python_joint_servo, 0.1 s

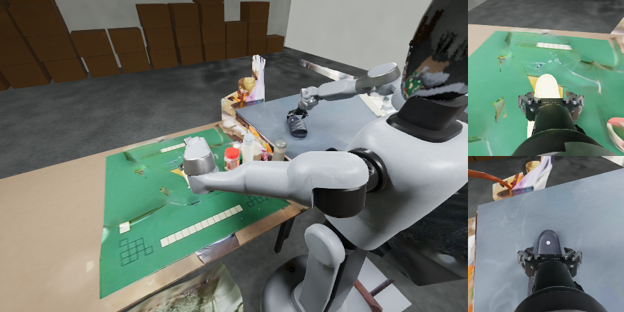R joints -152 -55 80 56 148 -19 35, 741 -437 152, 50 -25 -83, -45 -89 0, 101. L joints -1 -50 65 -51 -110 29 -23, 741 357 46, 55 6 -83, 13 -99 1, 102. Camera -138 544 850, 67 -37 -64, -49 -87 0
right.servo_j([-2.652, -0.954, 1.394, 0.970, 2.586, -0.339, 0.606])
right.gripper.move(0.101)
left.servo_j([-0.025, -0.877, 1.132, -0.890, -1.920, 0.507, -0.402])
left.gripper.move(0.102)

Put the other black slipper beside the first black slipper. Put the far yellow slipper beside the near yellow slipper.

right.servo_j([-2.703, -0.988, 1.393, 0.893, 2.581, -0.344, 0.567])
left.servo_j([0.004, -0.943, 1.147, -0.761, -1.896, 0.495, -0.336])
left.gripper.move(0.101)
